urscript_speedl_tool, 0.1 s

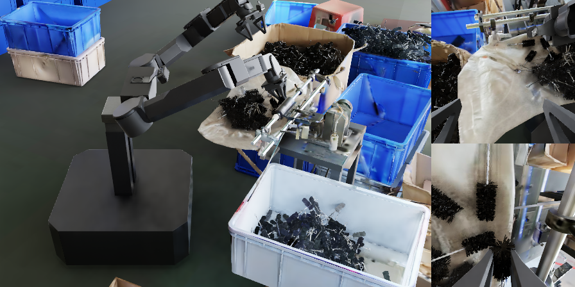R 277 1007 1801, 44 86 -23, 78 -50 -37, 19. L 185 840 2079, 52 74 -42, -64 1 -77, 99. Base. Camera 1095, 0 56 83, 100 0 0

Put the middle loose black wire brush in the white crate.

speedl(in_tool([0.009, 0.002, -0.032, -0.05, 0.02, -0.03]), a=5) # right
rq_move(255) # right
speedl(in_tool([0.000, 0.000, 0.000, 0.00, 0.00, 0.00]), a=5) # left
rq_move(2) # left
set_base([0.000, 0.000, 0.00])
